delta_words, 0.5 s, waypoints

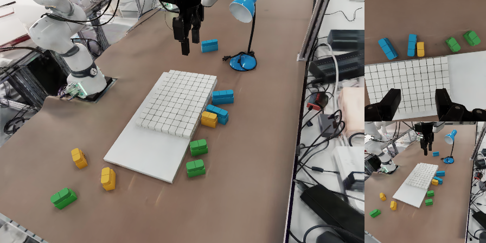R -18 363 620, -4 100 -2, -47 -3 -88, 50. Camera 722, -9 75 65, 99 12 0

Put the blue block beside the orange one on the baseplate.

R right 80 down 194 near 14 tipaway 1 cw 6 tipright 2 close 1
